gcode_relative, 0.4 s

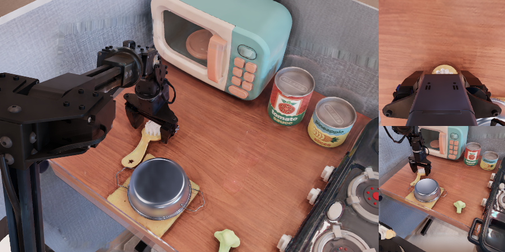R 330 131 22, 1 0 -100, 6 -100 0, 51. Camera 34 -159 596, 47 34 -81, 59 -81 0

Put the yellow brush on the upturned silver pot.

G91 G1 X1.8 Y0.2 Z1.1 A0.0 B0.0 C0.0 S51.2
